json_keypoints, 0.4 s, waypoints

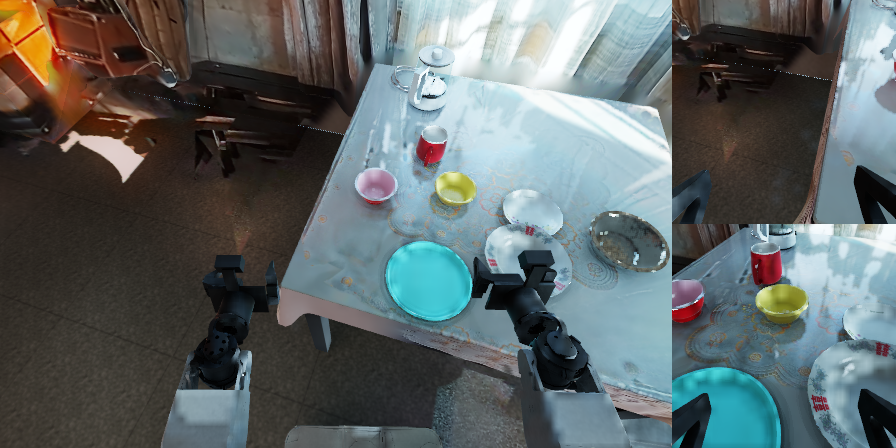R 448 -250 163, 94 0 -35, 0 -100 0, 89. L 446 253 144, 93 1 -37, 1 -100 0, 89. Base. Head 0 57. Camera 154 58 763, 54 3 -84, 1 -100 -2
{"right": {"points": [336.2, -249.6, 205.2, 448.4, -195.1, 162.7, 448.5, -304.2, 163.2]}, "left": {"points": [334.6, 252.0, 188.6, 446.6, 198.7, 144.0, 445.7, 307.7, 144.6]}, "base": [0.0, 0.0, 0.000], "head": [0.000, 0.999]}

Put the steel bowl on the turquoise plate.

{"right": {"points": [336.2, -249.6, 205.4, 448.4, -195.2, 162.8, 448.5, -304.1, 163.3]}, "left": {"points": [334.6, 251.8, 188.9, 446.7, 198.8, 144.3, 445.6, 307.7, 144.8]}, "base": [18.9, -4.6, 0.030]}
